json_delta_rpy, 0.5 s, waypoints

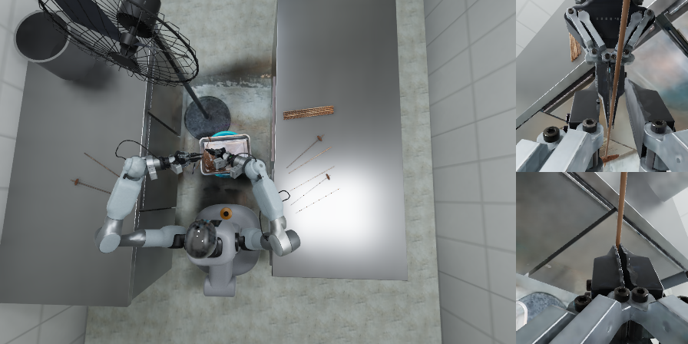R 480 24 939, 37 88 -31, 69 -4 72, 2. L 437 37 985, 27 -92 -30, -69 3 -72, 17. Camera 238 -254 2109, 11 1 -99, 3 -100 0

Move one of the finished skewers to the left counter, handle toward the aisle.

{"right": {"rotation": {"roll": 0.1, "pitch": 0.1, "yaw": 0.0}, "grip": 0.00}, "left": {"position": {"x": -0.4, "y": -6.5, "z": -3.3}, "rotation": {"roll": 0.3, "pitch": 0.0, "yaw": -0.3}, "grip": 0.00}}
